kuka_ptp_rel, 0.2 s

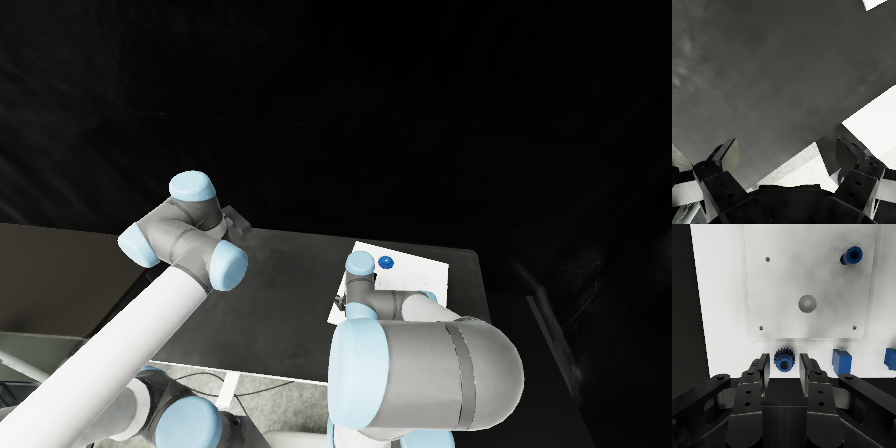R joints -179 -89 138 -139 -90 17, 359 -109 45, 0 0 -100, -27 -96 0, 27. L joints -204 -117 115 -90 -89 18, 336 247 307, 3 0 -100, -68 -74 -2, 85. Camera -127 -43 964, 70 1 -71, 3 -100 3

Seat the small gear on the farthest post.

R: PTP_REL {A1 -0.08, A2 0.45, A3 0.28, A4 -0.73, A5 0.00, A6 -0.08}
R: GRIP(27.5)
